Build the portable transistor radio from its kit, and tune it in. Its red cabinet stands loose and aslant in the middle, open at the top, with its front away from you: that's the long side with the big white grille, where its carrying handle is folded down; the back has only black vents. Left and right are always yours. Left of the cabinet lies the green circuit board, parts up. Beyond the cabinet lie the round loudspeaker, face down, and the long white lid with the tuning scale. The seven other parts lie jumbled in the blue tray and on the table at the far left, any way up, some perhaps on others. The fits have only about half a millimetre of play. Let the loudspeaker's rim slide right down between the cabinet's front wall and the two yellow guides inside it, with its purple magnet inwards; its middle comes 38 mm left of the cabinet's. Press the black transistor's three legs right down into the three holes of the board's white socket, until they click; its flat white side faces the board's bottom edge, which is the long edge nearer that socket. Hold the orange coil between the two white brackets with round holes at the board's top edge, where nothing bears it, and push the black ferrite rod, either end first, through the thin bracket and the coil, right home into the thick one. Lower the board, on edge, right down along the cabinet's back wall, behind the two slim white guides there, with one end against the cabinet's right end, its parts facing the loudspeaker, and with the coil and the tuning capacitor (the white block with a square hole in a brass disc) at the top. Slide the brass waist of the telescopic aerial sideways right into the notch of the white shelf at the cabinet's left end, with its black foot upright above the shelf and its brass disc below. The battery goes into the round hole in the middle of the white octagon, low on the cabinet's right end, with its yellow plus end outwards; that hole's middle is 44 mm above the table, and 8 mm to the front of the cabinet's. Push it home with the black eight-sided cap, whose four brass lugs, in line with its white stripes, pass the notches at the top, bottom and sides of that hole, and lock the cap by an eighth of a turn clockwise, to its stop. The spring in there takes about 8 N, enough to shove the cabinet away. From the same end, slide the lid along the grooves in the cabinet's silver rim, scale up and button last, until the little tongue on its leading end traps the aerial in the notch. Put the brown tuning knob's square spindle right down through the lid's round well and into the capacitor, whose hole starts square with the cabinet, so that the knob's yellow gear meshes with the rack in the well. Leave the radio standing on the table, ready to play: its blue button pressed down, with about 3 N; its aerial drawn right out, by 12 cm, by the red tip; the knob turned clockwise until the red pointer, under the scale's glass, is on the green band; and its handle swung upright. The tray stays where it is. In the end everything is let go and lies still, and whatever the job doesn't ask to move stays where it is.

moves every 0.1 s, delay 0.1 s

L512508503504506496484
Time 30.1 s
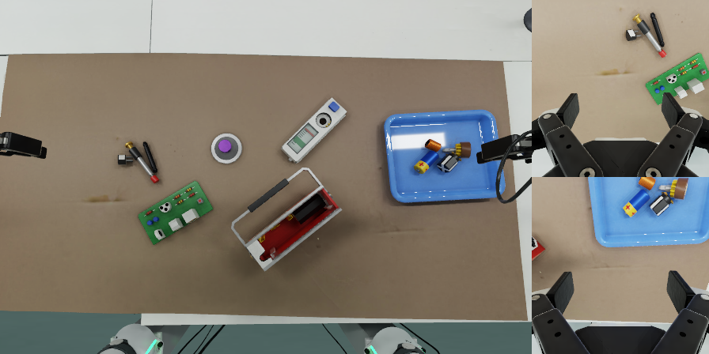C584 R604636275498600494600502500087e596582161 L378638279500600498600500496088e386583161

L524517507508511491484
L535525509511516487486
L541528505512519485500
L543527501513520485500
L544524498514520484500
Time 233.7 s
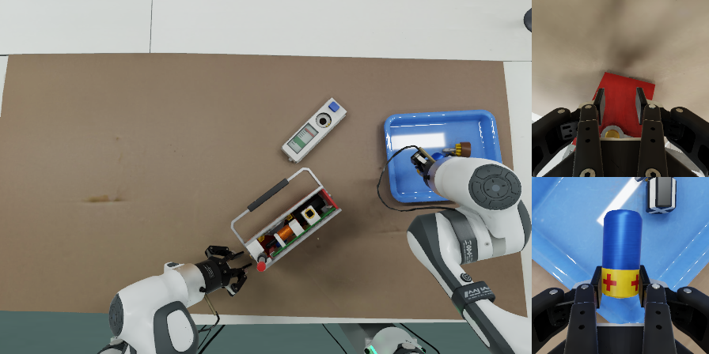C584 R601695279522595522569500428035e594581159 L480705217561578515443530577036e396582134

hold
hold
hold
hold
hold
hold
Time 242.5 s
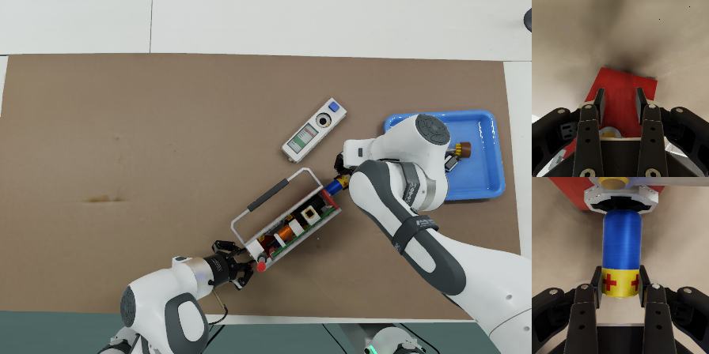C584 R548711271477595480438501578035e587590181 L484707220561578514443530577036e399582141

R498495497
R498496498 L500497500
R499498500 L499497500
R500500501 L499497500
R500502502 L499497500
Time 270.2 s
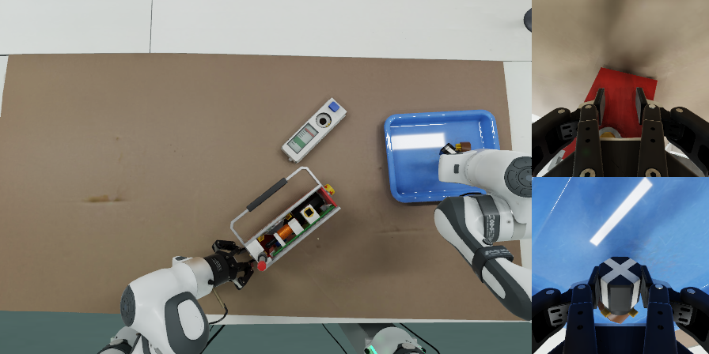C584 R628705286524595522430501572039e599586172 L484707220561578515443530577036e399582142

R497468495
R497489496
R497503497499500503490
R497506498
R498505499
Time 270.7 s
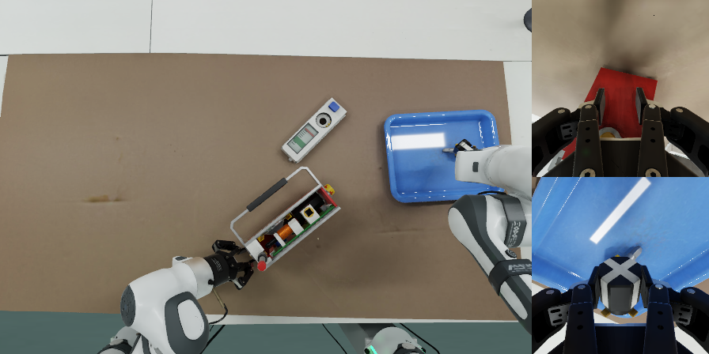C584 R628693285523595522430500572039e598583164 L484707220561578514443530577036e399582142

R499503501
R500501502
R501501503
R501501503
R501500503
R500500503
R500500503
R500499503
R501499503
R501499503
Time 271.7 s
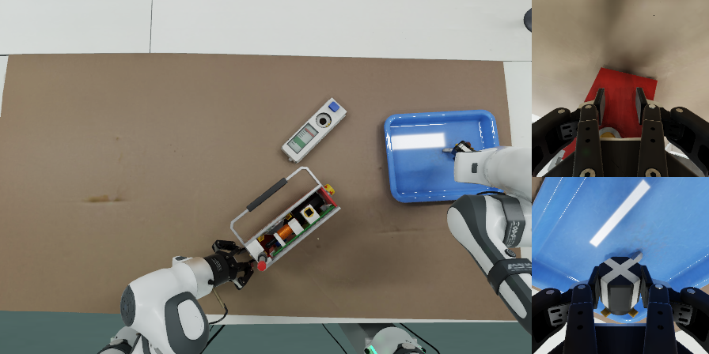C584 R627694284522595521430500572039e598583164 L484707220561578514443530577036e399582142

R501499503
R500500502
hold
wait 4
R492493499502507504490
R485486498503514508490
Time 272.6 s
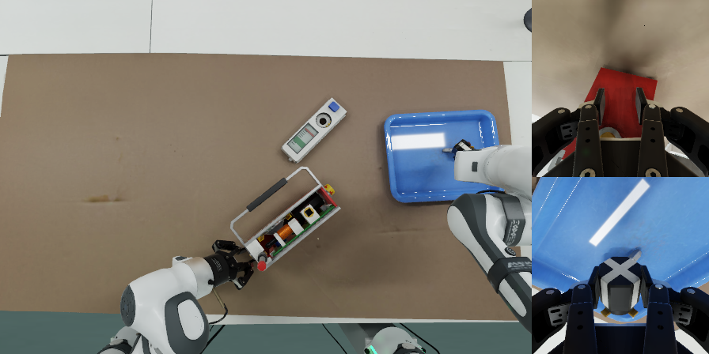C584 R627694285522595522431500572039e598583164 L484707220561578514443530577036e399582142

R478480497505520511490
R474476494505523512490
R473475489504524513490
R472475485503525513490
R472476484502525514490
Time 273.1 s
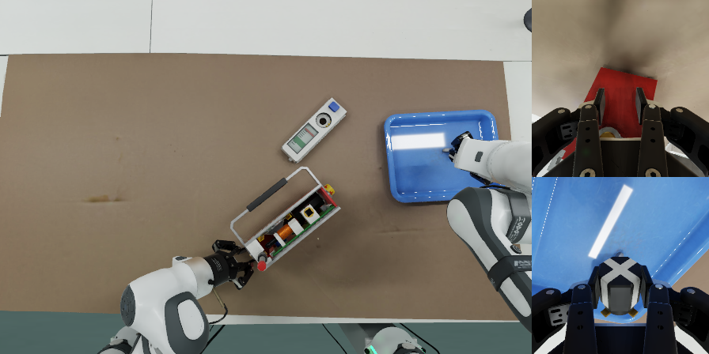C584 R620690287514596524449486585039e598582163 L484707220561578515443530577036e399582142

R472479484502525514490
R472483484501525514490
R472486484501525514490
R472490483500525515490
R473492483500525515490
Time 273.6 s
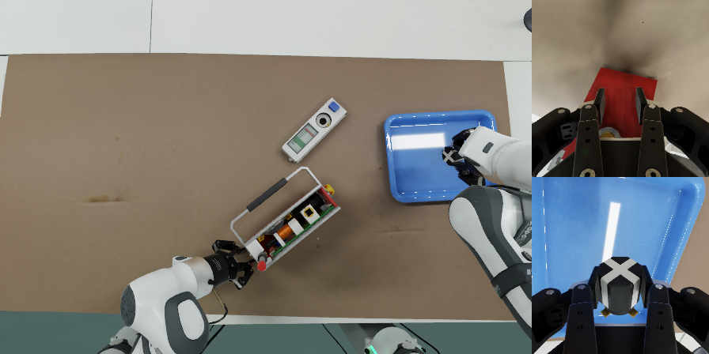C584 R612685287504596526480475595039e597581159 L484707220561578515443530577036e399582142

R474494482499525515490
R474495481499525515490
R473495480498525515490
R473495479498525515490
R473494479497525515490
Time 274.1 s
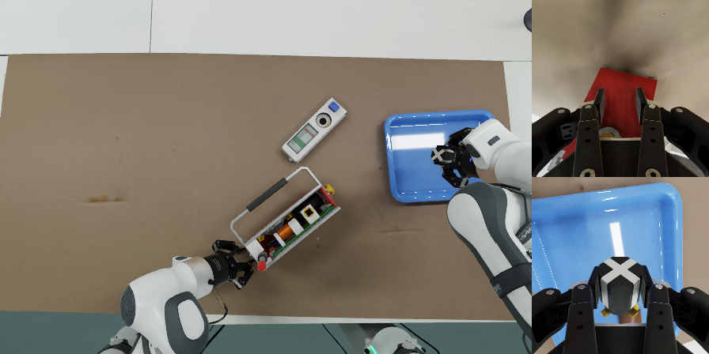C584 R604684287494596527513474596039e596581158 L484707220561578515443530577036e399582142

R473494479497525515490
R473495479496525515490
R473495479496525515490
R473495479495525516490
R473495480495524516490
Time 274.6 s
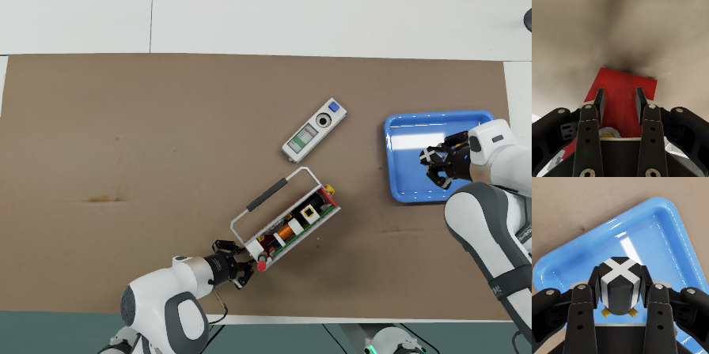C584 R597684286485595528545481587039e596581157 L484707220561578515443530577036e399582142

R473495480494524516490
R473495480493524516490
R473495480493524516490
R473494480493524516490
R473494479493523516490
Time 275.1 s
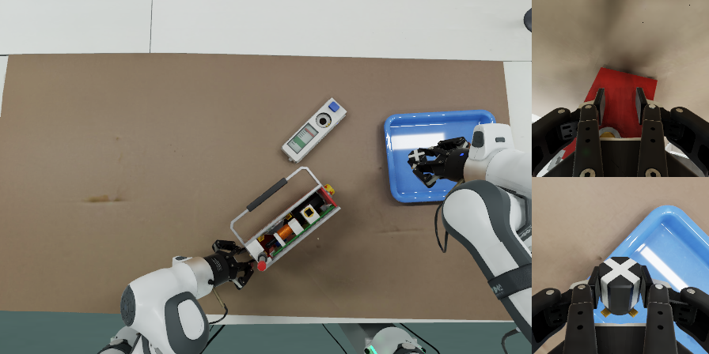C584 R589684285475592529571497571039e595581157 L484707220561578515443530577036e399582142

R473494479492523516490
R473494479492523516490
R473494480492523517490
R473494480491523517490
R473494480490523517490
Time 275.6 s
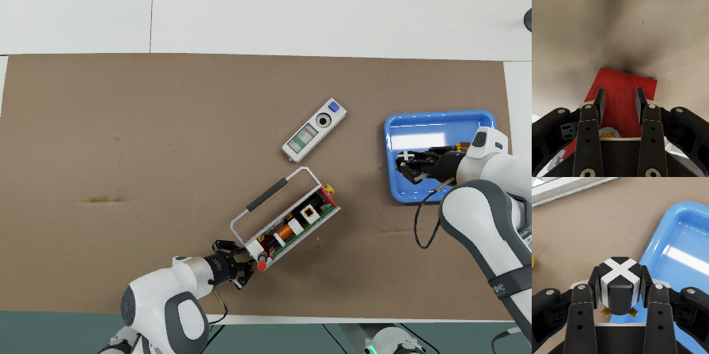C584 R581684284465589531586517548039e595581156 L484707220561578515443530577036e399582142

R473494480490522516490
R473494480489522516490
R473493480489522517490
R473493480488521517490
R474494480488521517490
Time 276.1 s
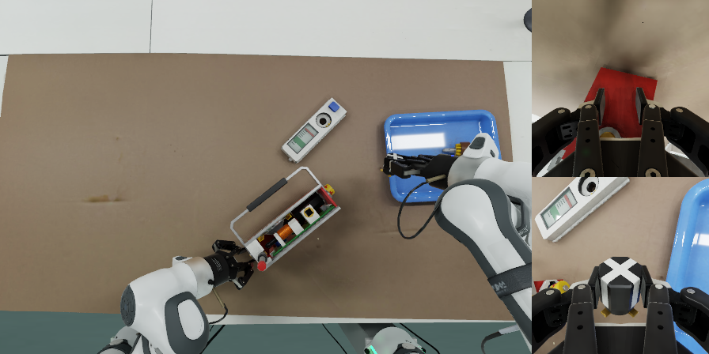C584 R573684284457584533590538521039e594581156 L484707220561578515443530577036e399582142

R474494480487520517490
R473496480487520518490
R473498480486520518490
R473504480486520518490
R474508481485519517490
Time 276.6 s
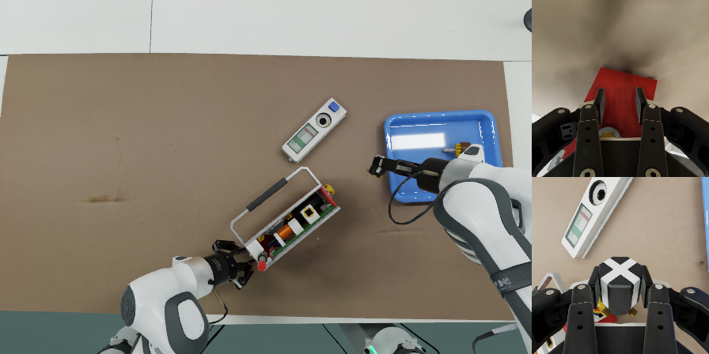C584 R566684282448579534582557492039e594581156 L484707220561578515443530577036e399582142

R474516482485519517490
R474523484485519517490
R475534487485517516490
R478540489485515514490
R482540492486513511490
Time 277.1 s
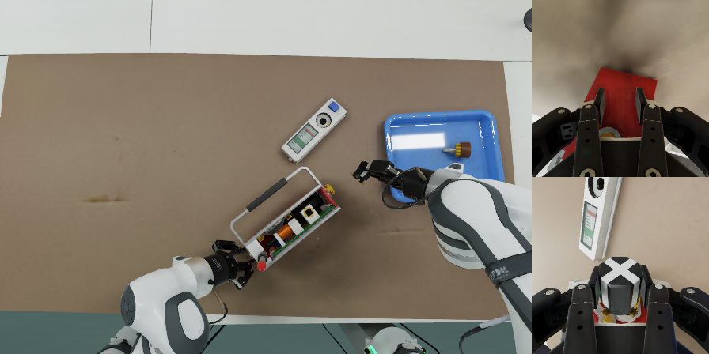C584 R557691279439571535563570467039e593581158 L484707220561578515443530577036e399582142

R484535494488511509490
R486528495491509507490
R487520497493508506490
R489515498494506505490
R490511498496504504490
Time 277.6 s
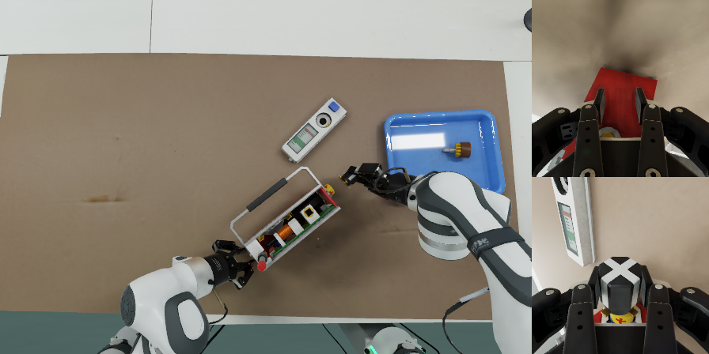C584 R554703277436569534550571451039e592583166 L484707220561578515443530577036e399582142

R491509499496504503490
R490508499497503503490
R490508499497503503490
R490509498497503503490
R491507498497502502490
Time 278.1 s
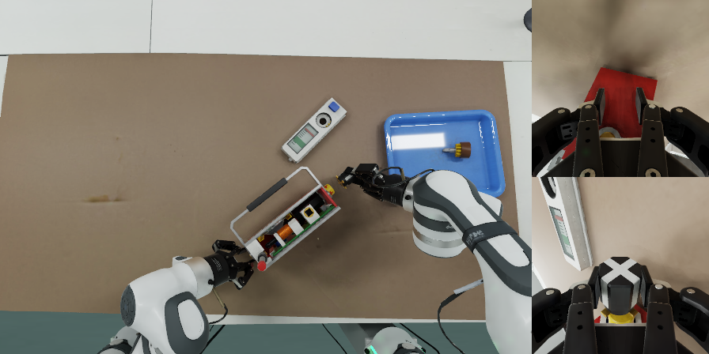C584 R552706277435567535545571446039e591584169 L484707220561578515443530577036e399582142

R493505499
R493502499
R494500499
R494499499
R494499499
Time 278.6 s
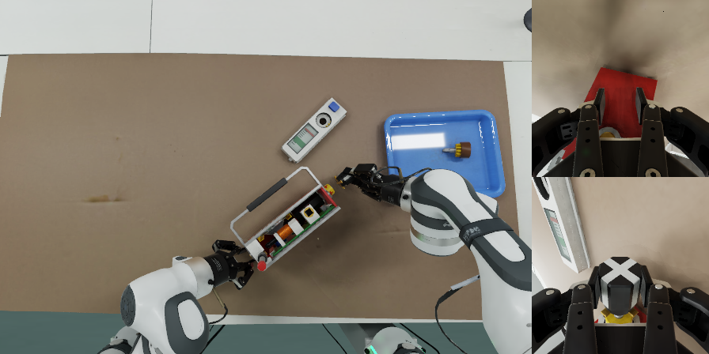C584 R552708277435567535544571445039e591585170 L484707220561578515443530577036e399582142

R495500499
R497500499
hold
hold
R502500500
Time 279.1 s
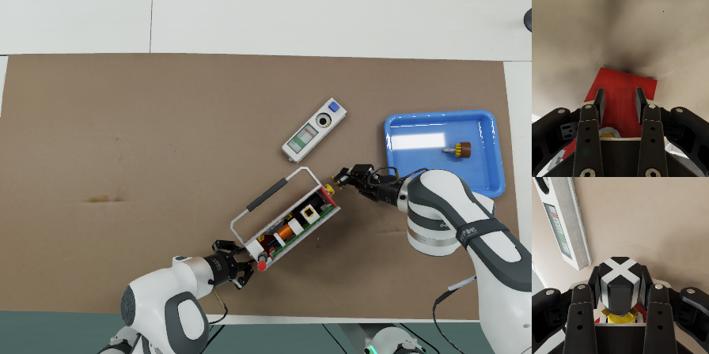C584 R550708277434567534543571444039e591585170 L484707220561578515443530577036e399582142

hold
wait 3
R497499497
R494499495500499500490
R489499491
R486499488
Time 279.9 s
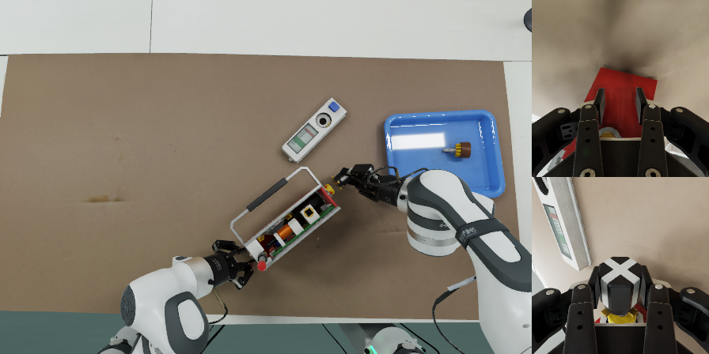C584 R549708277434567534543571444039e591585170 L484707220561578515443530577036e399582142

R488499488
R489499486
R490499485
R491498485
R492497485
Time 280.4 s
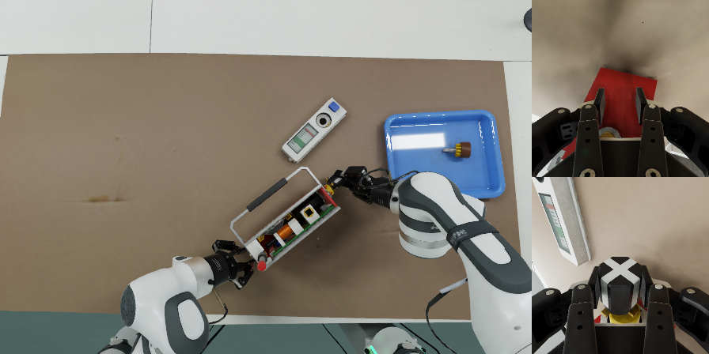C584 R545709275434567534543570443039e589585170 L484707220561578515443530577036e399582142

R492496484
R492495484
R492494483
R493494484
R495493485
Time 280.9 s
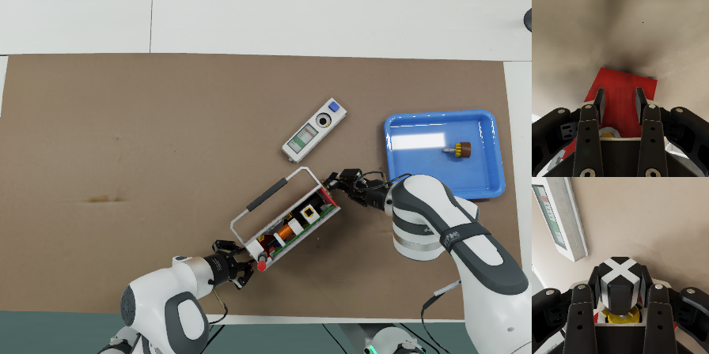C584 R542710273434568533543570443039e589585170 L484707220561578515443530577036e399582142

R498492487
R499491488
R500491488
R500491488
R500492489
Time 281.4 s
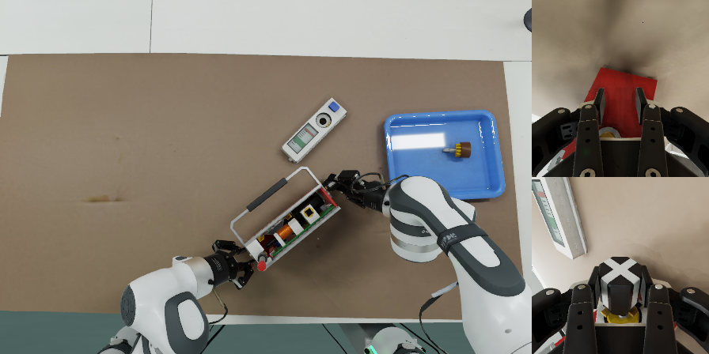C584 R541710272434568533543570442039e589585169 L484707220561578515443530577036e399582142

R500493491
R498496493
R498499496
R497501498
R497502500
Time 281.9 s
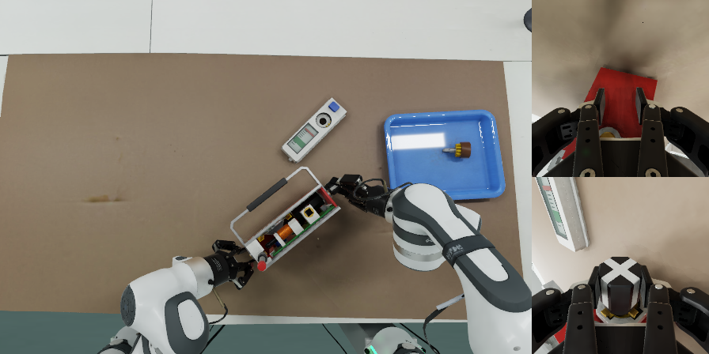C584 R542707270435568535544571444039e589583165 L484707220561578515443530577036e399582142

R497502500
R497502500
R497502500
R498502501
R498502501
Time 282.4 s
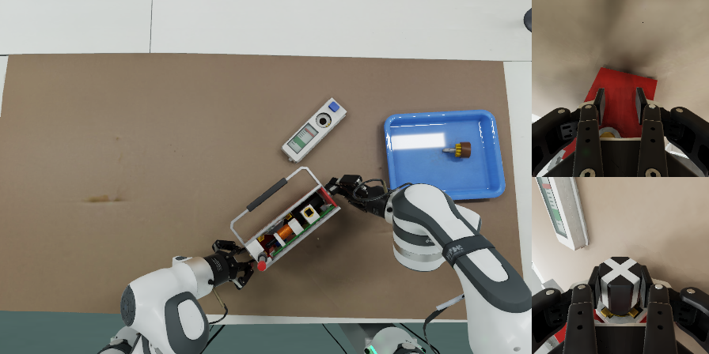C584 R542707270435567534544571444039e589583165 L484707220561578515443530577036e399582142

R499502501
R499502502
R499502502
R499503502
R499504502
R499503502
R499503502
R499503502
R499503502
R499503502
R499503502
R499503501
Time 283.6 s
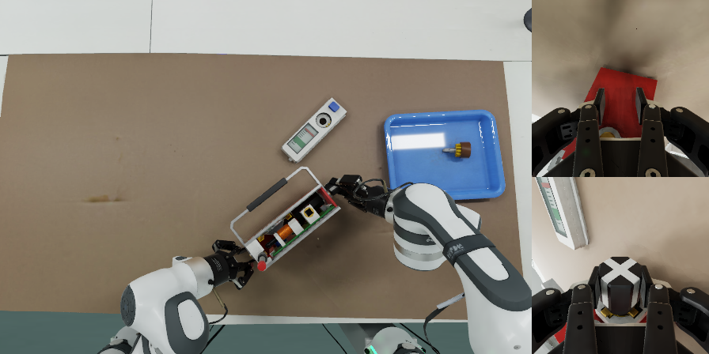C584 R542707270434567534543571444039e589583166 L484707220561578515443530576036e399582142

R499502501
hold
hold
hold
hold
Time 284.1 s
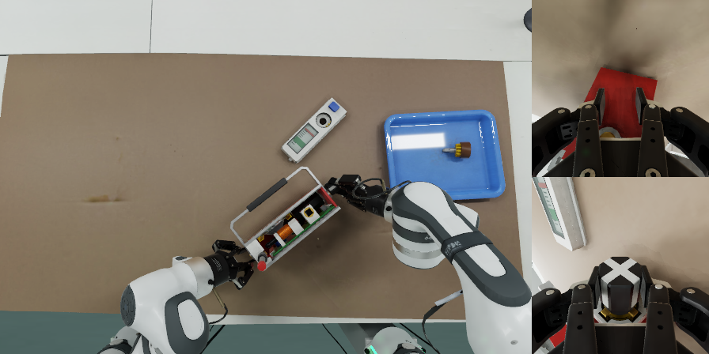C584 R541708270434567533543571444039e589584167 L484707220561578515443530576036e399582142

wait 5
R497498498
R494498496
R491498493
R489498491500500500490
R486498488
R483498485499498501490
R479499481499497501490
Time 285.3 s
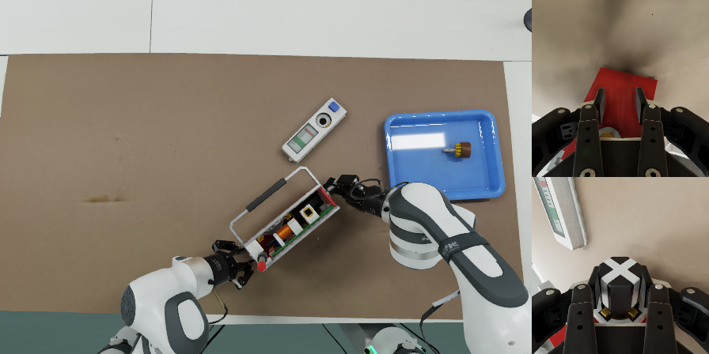C584 R540708270434567534543571444039e589584167 L484707220561578514443530576036e399582142

R476499478499497502490
R471499473498496502490 L501499501
R467500470498495502490 L502498501
R467500468497494502490 L503497502
R469500469497494502490 L504496503
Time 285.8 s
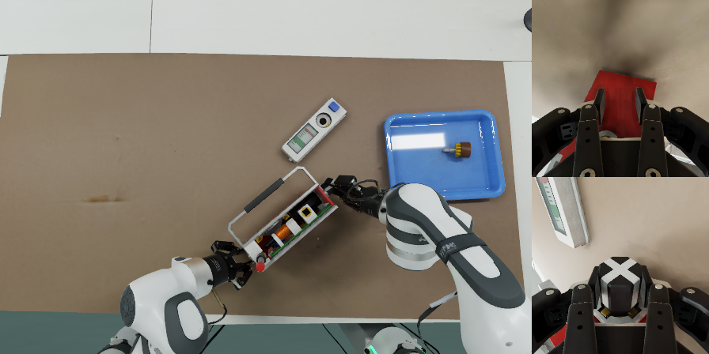C584 R538708269434567535543571444039e588584167 L483708220560578514443530576036e399582142

R472501470497495502490 L505495503
R473501470497495502490 L505494504
R473501470497495502490 L505494504
R473501470497495502490 L505494504
R473501470497494502490 L505494504
R476501473497495502490 L505494504
R479501475497495502490 L505494504
R482500477497496502490 L505494504
R482500477498496501490 L505494504
R485500479498496501490 L505494504
R487500481498496501490 L505494504
R490500483498497501490 L505494504
R491500484498497501490 L505494504
R491500484498497501490 L505494504
R491500484498497501490 L505494504
R491500484498497501490 L505494504
R491500484498497501490 L505494504
R491500484498497501490 L505494504
R491500484498497501490 L505494504
R491500484498497501490 L505494504
R491500484498497501490 L505494504
R491500484498497501490 L505494504
R491500484498497501490 L505494504
R491500484498497501490 L505494504
R491500484498497501490 L505494504
R491500484498497501490 L505494504
R481500482498494501490 L505494504
R471501480498491501490 L505494504
R465501475497491502490 L505494504
R460502471497490502490 L505494504
R460502471496490502490 L506494504
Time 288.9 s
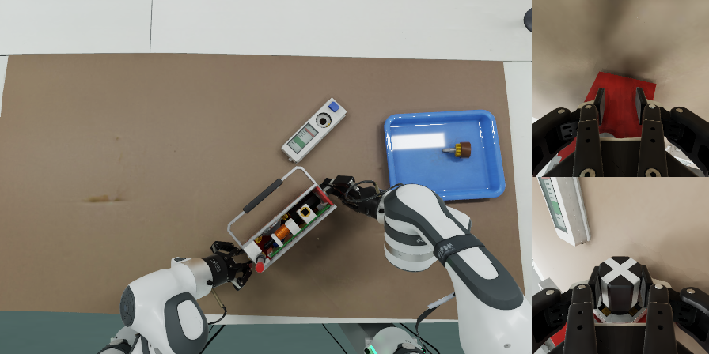C584 R537708269434567535543571445039e588584166 L483709219560579514443530576036e399582142

R466502474498492504490 L506494504
R468502475499492505490 L508492505
R469502475500493507490 L508491505
R469502475501493508490 L508491505
R469502475500493508490 L508491505
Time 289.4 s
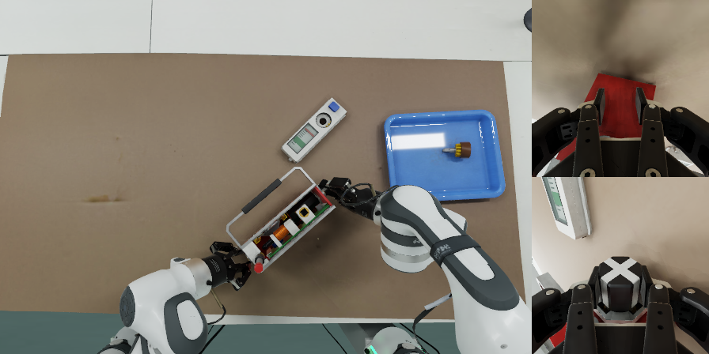C584 R535708268433566535544573448039e588584166 L482709219560579514442530576036e399582142

R470501474499493508490 L508491506
R471501474497493506490 L508491506
R471501474495493504490 L508491506
R471501474494493502490 L508491506
R471501474492493501490 L508491506
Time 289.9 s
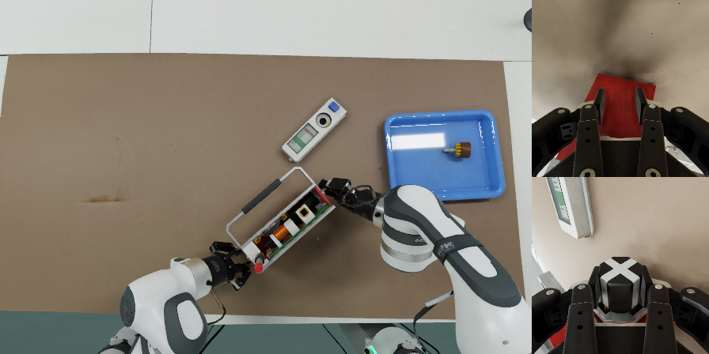C584 R534708269432564537543575449039e588584167 L482709219560579514442530576036e399582142

R472502474491493500490 L508491506
R472502474490493499490 L508491506
R472502474490493498490 L508491506
R472502474489493497490 L508491506
R472502474490494498490 L508491506
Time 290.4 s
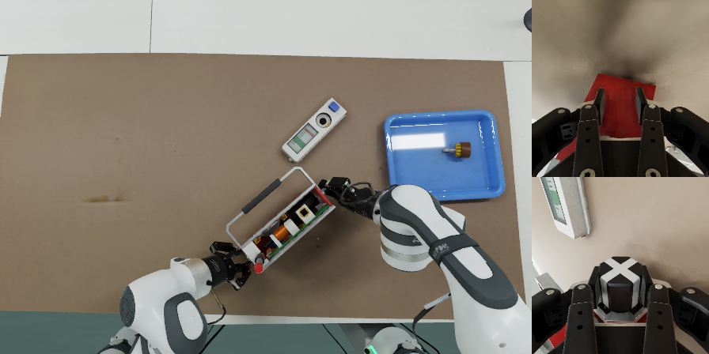C584 R535708268433567533545571446039e587584167 L482709219560579514442530576036e399582142

R472501474492494499490 L508491506
R471501475495494501490 L508491505
R471501475497494503490 L508491505
R471501475498494504490 L508491506
R471501475499494505490 L508491506
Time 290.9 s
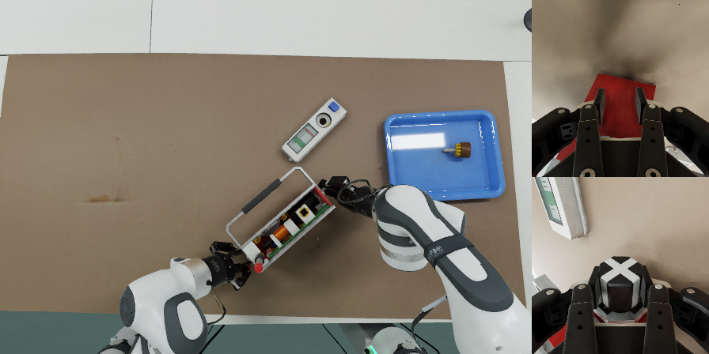C584 R535708268435569531547569445039e587584167 L482709219560579514442530576036e399582142

R475501478499495505490 L508491506
R479500480498495504490 L509491506
R481500482498495504490 L509491506
R483500484498496503490 L508491506
R486500485498496503490 L508491506
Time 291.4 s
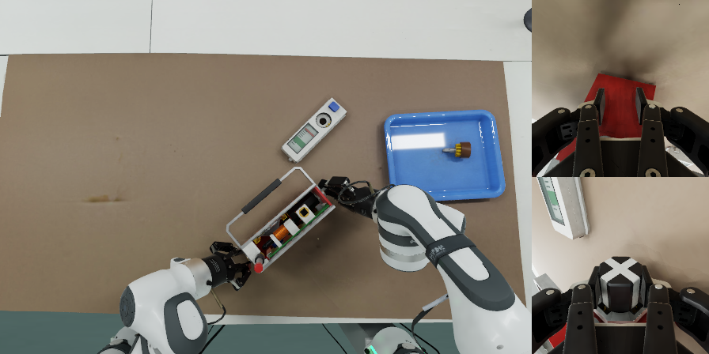C584 R534708268434568533546570446039e587584167 L482709219560579514442530576036e399582142

R488500487498496503490 L508491506
R490499489498497503490 L509491506
R492499490498497503490 L509491506
R492499490498497503490 L508491506
R492499490498497503490 L508491506
R492499490498497503490 L508491506
R492499490498497503490 L509491506
R492499490498497503490 L508491506
R492499490498497503490 L508491506
R492499490498497503490 L509491506
R492499490498497503490 L508491506
R492499490498497503490 L508491506
R492499490498497503490 L508491506
R492499490498497503490 L508491506
R492499490498497503490 L508491506
R492499490498497503490 L508491506
R490500490493497498490 L508491506
R489500490488496493490 L508491506
R490501490483497489490 L508491506
R490501491481498486490 L509491506
R490501491481499485490 L509491506
R490501491481499485490 L509491506
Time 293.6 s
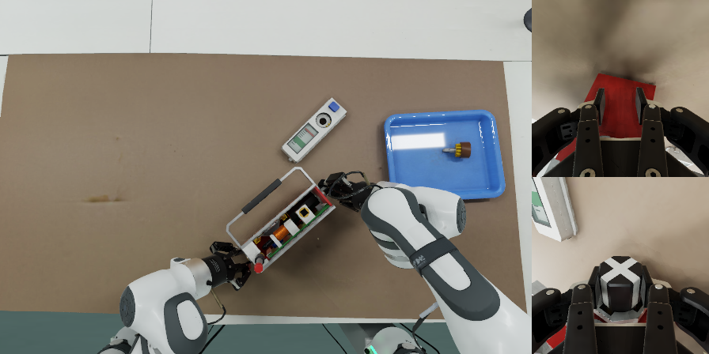C584 R535708268442579521554557438039e587584167 L482709219560579514442530576036e399582142

R491501492480500486490 L509491506
R491501492479500486490 L509491506
R491501492478500486490 L509491506
R491500492478500485490 L509491506
R492500493479500485490 L509491506
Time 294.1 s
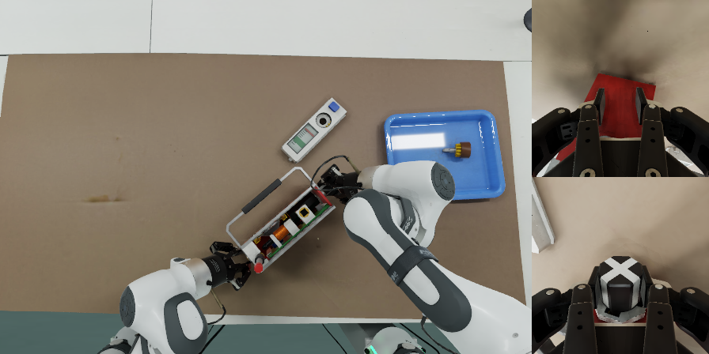C584 R535709268458591502563531429039e586585171 L482709219560579514442530576036e399582142

R492500493479500484490 L509491506
R493500493479501484490 L509491506
R493500493479501483490 L509491506
R493500494484501488490 L509491506
R492499494489501492490 L509491506
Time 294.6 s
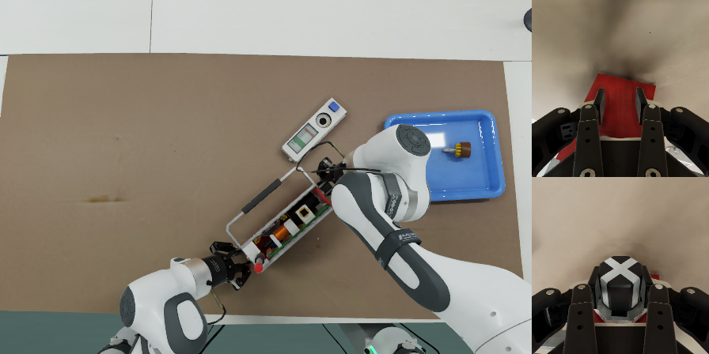C584 R536709267475595481566503425039e584589178 L482709219560579514442530576036e399582142

R493500494493501495490 L509491505
R494500493496502496490 L509491505
R494500492497502496490 L509491505
R494500492497502496490 L509491505
R494500492497502496490 L509491505
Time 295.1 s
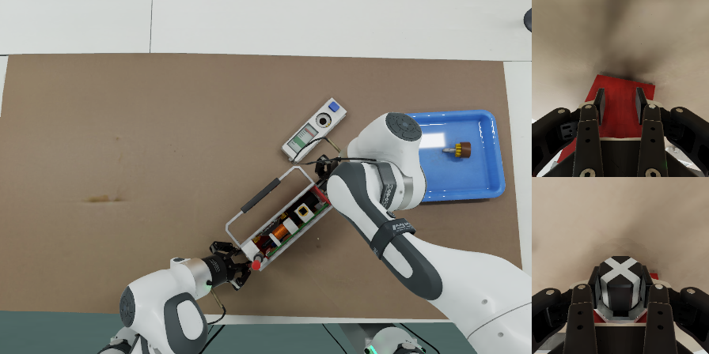C584 R535709268478595477567498426039e582591182 L482709219560579514442530576036e399582142

R494500492497502496490 L509491505
R494500492497502496490 L509491505
R494500492497502497490 L509491505
R494500492497502497490 L509491505
R494500492497502497490 L509491505
R494500492497502497490 L509491505
R497500496498501498490 L509491505
R499500499500500499490 L509491505
R499500499500500499514 L509491505
R499500499500500499514 L509491505
R499500499500500499514 L509491505
R500500500500501499509 L509492505
R506500503 L506494504
